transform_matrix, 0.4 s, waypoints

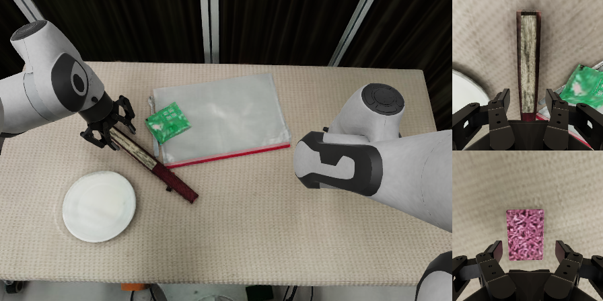R 466 -273 46, -1 0 -100, -95 30 1, 70. L 511 240 65, -22 -27 -94, 79 -61 -1, 48. Camera 188 -16 860, 35 -1 -94, 3 -100 2
right matrix: -0.305 -0.952 -0.007 0.466 -0.952 0.305 -0.001 -0.273 0.004 0.006 -1.000 0.046; gripper: 0.070
left matrix: 0.566 0.794 -0.221 0.511 0.745 -0.608 -0.274 0.240 -0.352 -0.010 -0.936 0.065; gripper: 0.048

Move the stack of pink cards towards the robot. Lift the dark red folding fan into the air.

right matrix: -0.298 -0.954 -0.001 0.469 -0.954 0.298 -0.002 -0.278 0.002 0.001 -1.000 0.018
left matrix: 0.569 0.795 -0.208 0.509 0.747 -0.606 -0.272 0.237 -0.342 0.000 -0.940 0.037
